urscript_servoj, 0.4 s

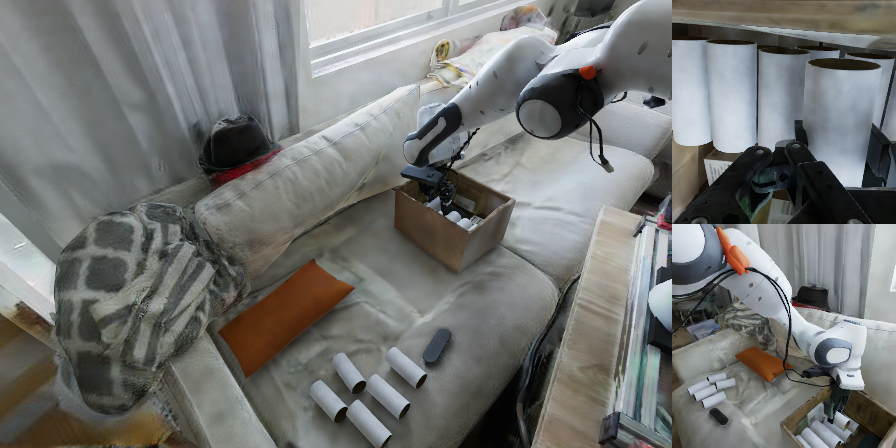R joints -16 87 -19 -59 20 130 66, 552 -320 306, -24 3 -97, 95 -19 -24, 43. Camera 275 543 1071, 47 -54 -70, -79 -61 -6
servoj([-0.2810, 1.5164, -0.3325, -1.0283, 0.3484, 2.2761, 1.1588])
rq_move(130)

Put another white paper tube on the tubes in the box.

servoj([-0.3423, 1.7036, -0.3286, -0.7408, 0.3532, 2.1894, 1.2185])
rq_move(244)
